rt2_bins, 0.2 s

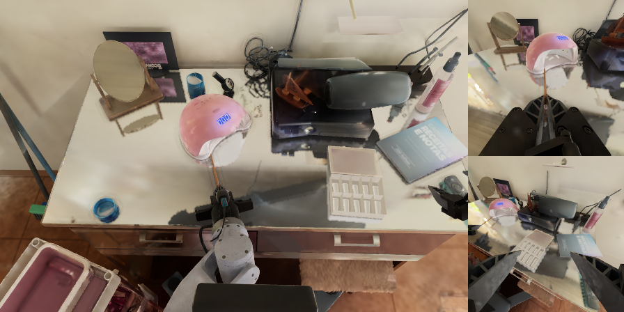R 355 -394 229, 74 30 -59, 39 -92 2, 82. L 432 88 28, 88 23 -42, 25 -97 0, 3. Camera 13 5 860, 53 5 -84, 3 -100 -4

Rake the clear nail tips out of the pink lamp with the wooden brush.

0 128 128 128 128 128 128 1 149 125 126 129 127 137 255
